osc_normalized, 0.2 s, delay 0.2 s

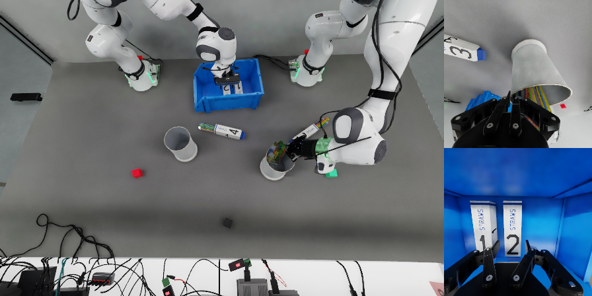R 93 25 61, -4 -2 -100, 10 -99 1, 66. L 521 292 161, -33 -51 -79, 83 -56 2, 9. Camera 801 35 941, -34 -4 -94, 0 100 -4

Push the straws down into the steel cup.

[0.002, 0.001, 0.000, -0.003, 0.001, 0.009, -0.48, 0.000, 0.000, 0.000, 0.000, 0.000, 0.000, 1.00]
